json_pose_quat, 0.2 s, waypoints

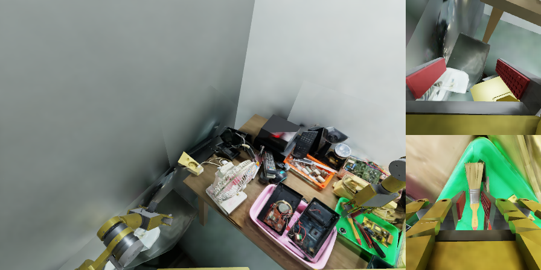R 366 -622 30, -5 10 -99, -4 -99 -10, 29. L 383 178 28, 45 -17 -88, -34 -94 1, 83. Base. Camera 62 0 857, 68 -1 -73, -2 -100 0
{"right": {"position": [0.366, -0.622, 0.030], "rotation": [0.052, -0.998, 0.018, 0.025], "gripper": 0.029}, "left": {"position": [0.383, 0.178, 0.028], "rotation": [0.047, 0.955, -0.166, 0.241], "gripper": 0.083}, "base": [0.000, 0.000, 0.000]}

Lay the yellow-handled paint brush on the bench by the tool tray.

{"right": {"position": [0.365, -0.621, 0.029], "gripper": 0.030}, "left": {"position": [0.383, 0.177, 0.028]}}
